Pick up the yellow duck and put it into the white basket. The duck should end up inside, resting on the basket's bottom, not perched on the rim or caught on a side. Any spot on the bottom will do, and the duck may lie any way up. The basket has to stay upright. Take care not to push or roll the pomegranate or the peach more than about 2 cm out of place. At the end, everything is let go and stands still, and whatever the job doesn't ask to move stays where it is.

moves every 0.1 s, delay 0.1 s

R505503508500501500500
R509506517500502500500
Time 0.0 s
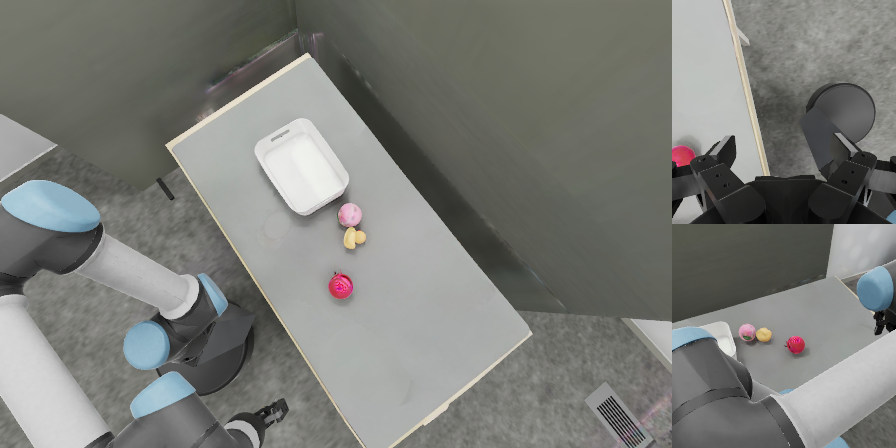C578 R460704189500600499410499456085

R518512534500505500500
R526518549500507500500
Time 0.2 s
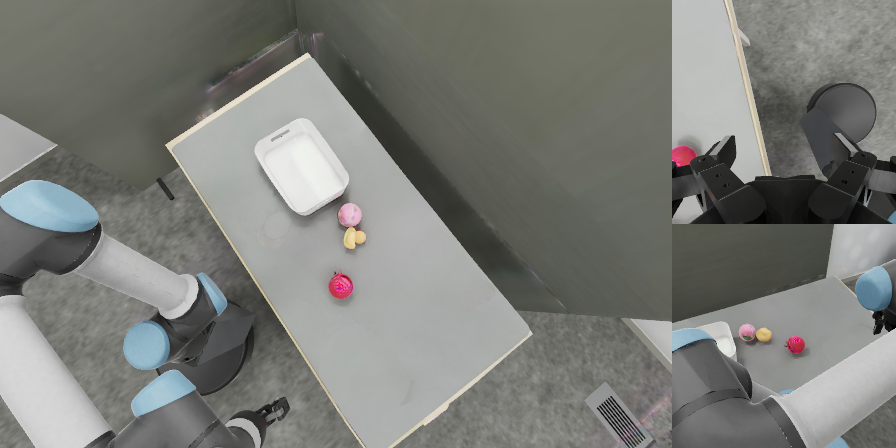C578 R461705190500600499410500457085

R533523563500510500500
R538527573501511500500
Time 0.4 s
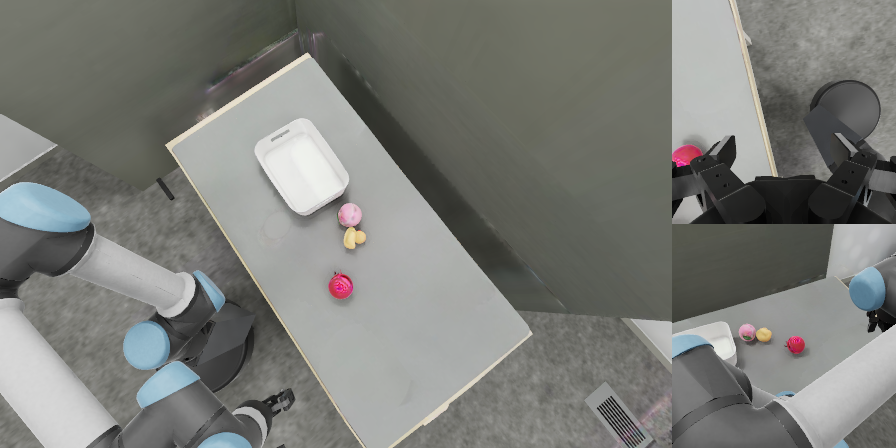C578 R464706195500600499409500459085

R541529579501512501500
R542530583501512501500
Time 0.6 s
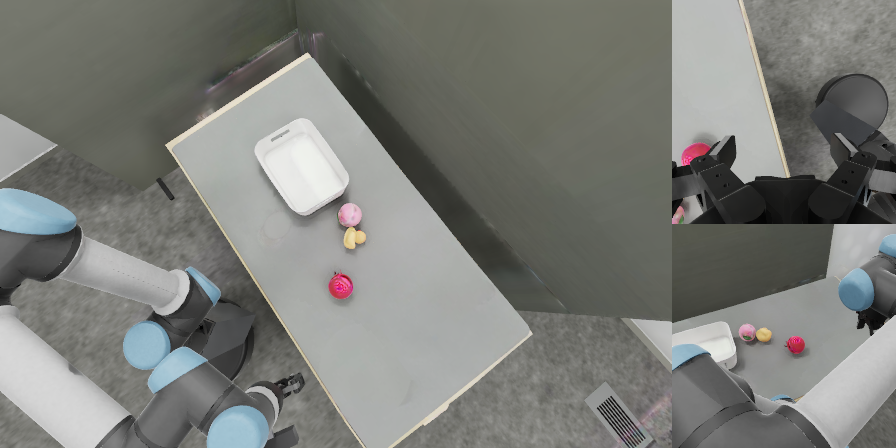C578 R469709203500600499407500463085

R543531585501512501500
R543531586500512501500
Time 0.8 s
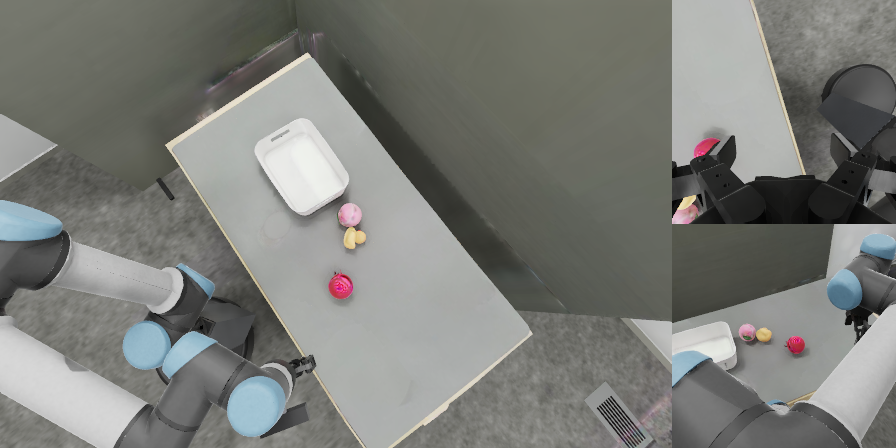C578 R474712213500600499405500468085

R543531586500513500500
R543531586500513500500
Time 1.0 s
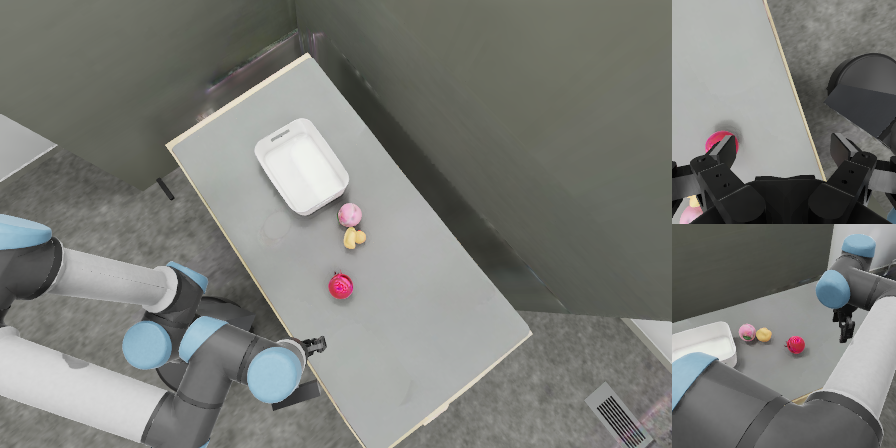C578 R479716223500600499404500473085

R544530586500513500500
R544530586500513500500
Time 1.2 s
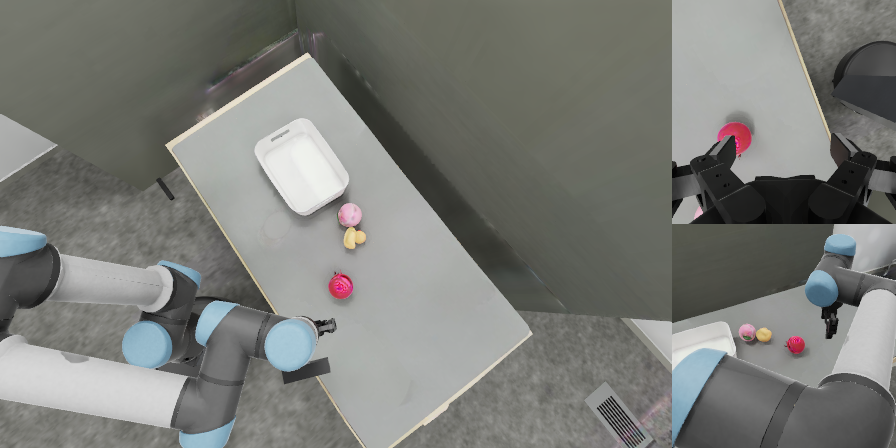C578 R485719233500600499402500478085

R544530586500512500500
R544530586500512500500
